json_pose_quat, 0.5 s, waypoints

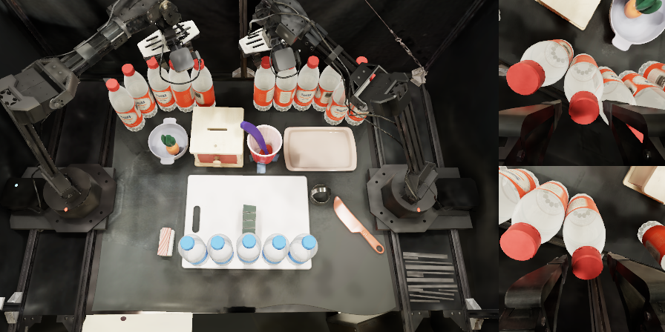R 333 -66 214, -1 0 -100, -40 91 0, 41. L 327 182 221, 1 0 -100, -50 87 -1, 41. Camera -291 -10 1020, 37 -1 -93, 0 -100 1
{"right": {"position": [0.333, -0.066, 0.214], "rotation": [0.003, 0.207, -0.978, 0.001], "gripper": 0.041}, "left": {"position": [0.327, 0.182, 0.221], "rotation": [0.003, -0.259, 0.966, -0.003], "gripper": 0.041}}

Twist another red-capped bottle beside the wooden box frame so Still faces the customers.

{"right": {"position": [0.334, -0.065, 0.226], "rotation": [-0.005, 0.165, -0.986, -0.004], "gripper": 0.021}, "left": {"position": [0.327, 0.182, 0.226], "rotation": [0.003, -0.310, 0.951, 0.000], "gripper": 0.021}}
